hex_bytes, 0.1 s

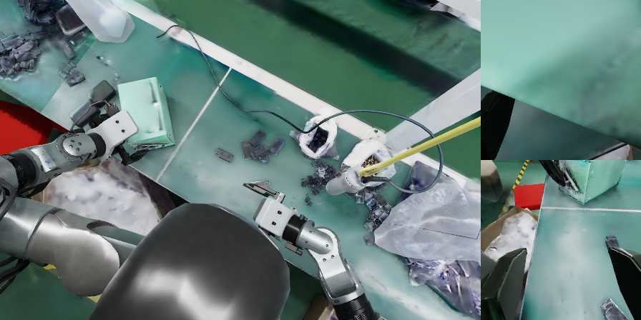R 1 628 52, -83 34 45, 48 0 88, 62. L -236 686 206, 41 80 43, 51 19 -84, 82. Camera 728, 0 98 21, 100 0 0

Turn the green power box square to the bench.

7FD8007F38008008003D58187D48277B2803862000
